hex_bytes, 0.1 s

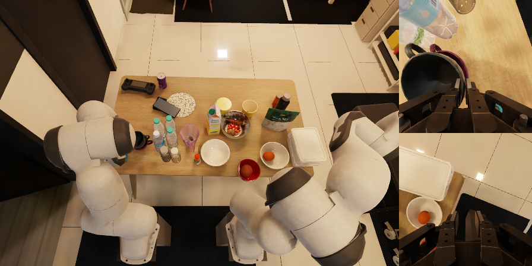R 623 892 340, 1 100 1, 37 0 -93, 26. L -348 1157 502, 31 92 23, -30 32 -90, 7. Camera 1257, 2 89 45, 100 -2 0

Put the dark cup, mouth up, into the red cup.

800800800800800800B128017F97FA800800800C48
